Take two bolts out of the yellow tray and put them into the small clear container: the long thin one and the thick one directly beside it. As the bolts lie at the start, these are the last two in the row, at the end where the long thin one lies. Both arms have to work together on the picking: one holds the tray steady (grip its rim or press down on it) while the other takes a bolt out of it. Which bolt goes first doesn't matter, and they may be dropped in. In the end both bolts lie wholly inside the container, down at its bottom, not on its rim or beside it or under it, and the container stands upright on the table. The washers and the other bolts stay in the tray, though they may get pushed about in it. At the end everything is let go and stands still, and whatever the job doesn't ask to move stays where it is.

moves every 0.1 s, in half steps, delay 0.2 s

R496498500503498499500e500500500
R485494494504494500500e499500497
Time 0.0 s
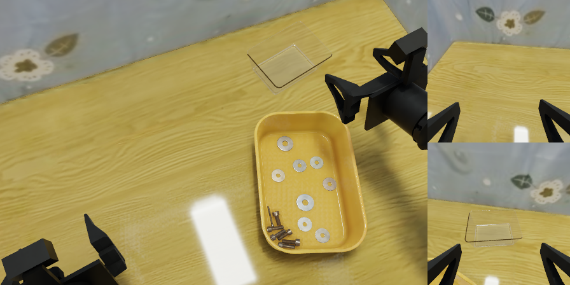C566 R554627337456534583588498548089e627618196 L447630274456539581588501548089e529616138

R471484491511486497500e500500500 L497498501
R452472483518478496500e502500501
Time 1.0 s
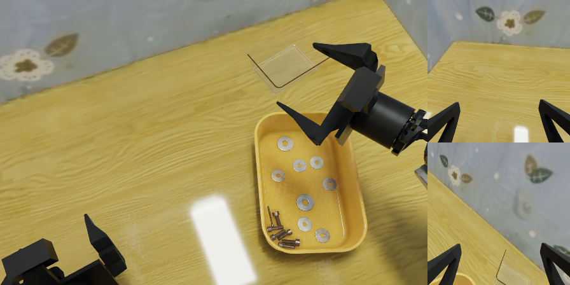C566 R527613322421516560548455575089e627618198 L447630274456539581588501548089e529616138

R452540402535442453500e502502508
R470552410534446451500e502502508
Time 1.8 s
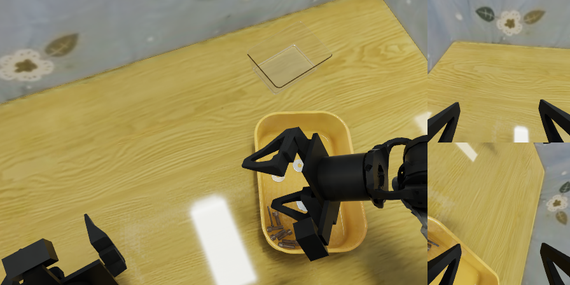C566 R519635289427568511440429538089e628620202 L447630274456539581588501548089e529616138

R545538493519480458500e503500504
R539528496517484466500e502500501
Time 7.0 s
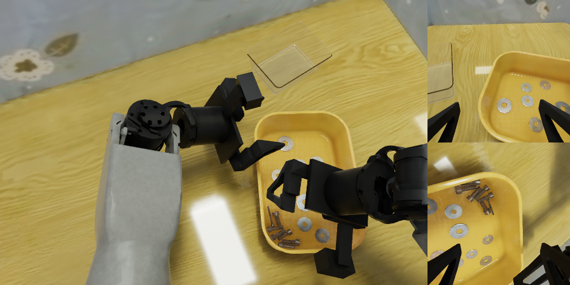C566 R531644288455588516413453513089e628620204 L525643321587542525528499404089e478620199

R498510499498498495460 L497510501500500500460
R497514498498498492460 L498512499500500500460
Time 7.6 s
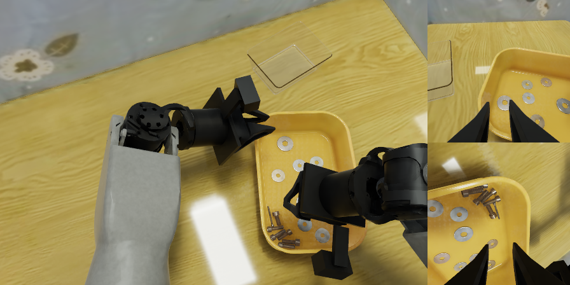C566 R531647287461591513409459512024e627621206 L524645321587542525528499404012e478620199

R495522502496496486500e492508530 L500506500
R495522504498496487500 L500504500
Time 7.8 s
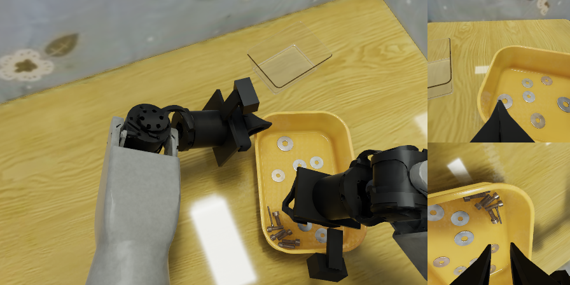C566 R530649287464593512408463510021e626621207 L524646321587542525528499404000e478620199

R494524503500498488500 L502504501
R495524502499498490500 L502508501
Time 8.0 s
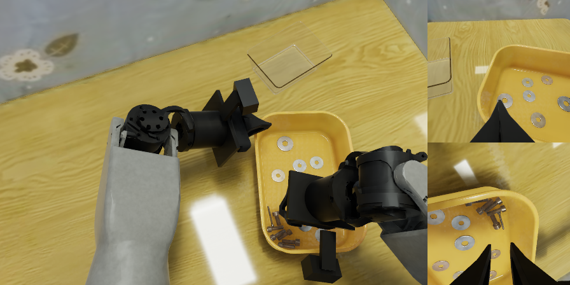C566 R529651286469594510406468509021e625622209 L524646321587542525528499404000e478620199

R494520499499498493500 L502512501
R495516502 L502514501
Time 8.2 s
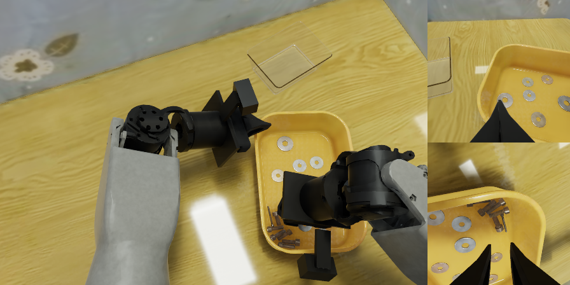C566 R529654286473596509404472508021e624623211 L524646321587542525528499404000e478620199

R495514502499500497500 L502512501
R496512500e501502514 L502512501
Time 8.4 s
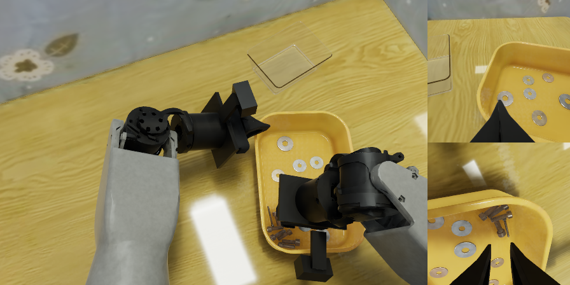C566 R529656286475596509404474508021e623623212 L523647321587542525528499404000e478620199

R494508503e503502515 L503516499
R495508504 L500520500
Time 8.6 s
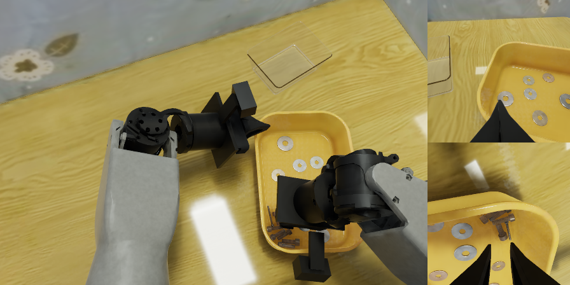C566 R529657286476597509403475508021e623623212 L523647321587542525527500404000e478620199

R500510504501500498500 L500522500
R499508502 L501526498
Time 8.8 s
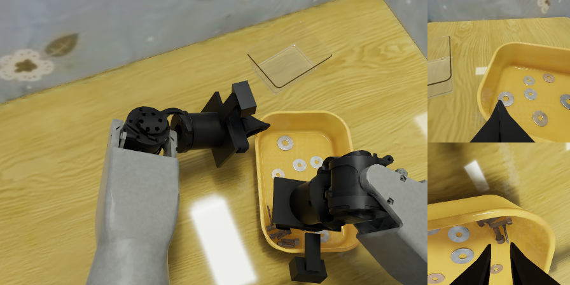C566 R528658286476597509403475508021e623623213 L523647321588541525527500404000e479620199

L501526498
L499526497
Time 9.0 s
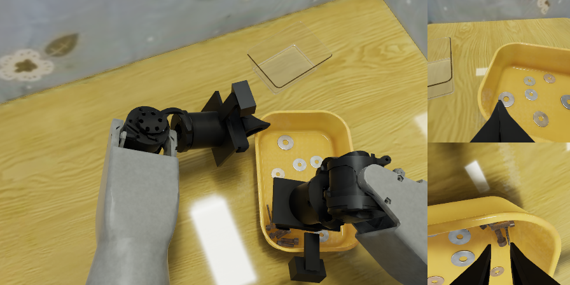C566 R528659286477597508403476508021e623623213 L524647322588540525527501404000e479620200

L500524496
L500524496
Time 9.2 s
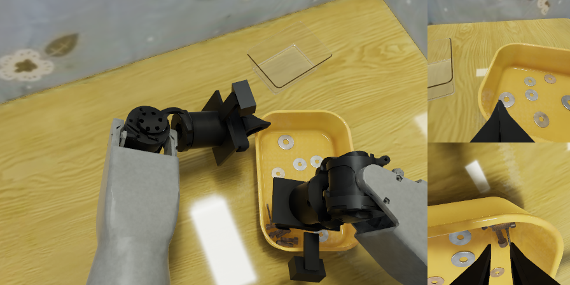C566 R528659286477597508403476508021e623623214 L524647322588540525527501404000e479620200

L500524496
L500524496
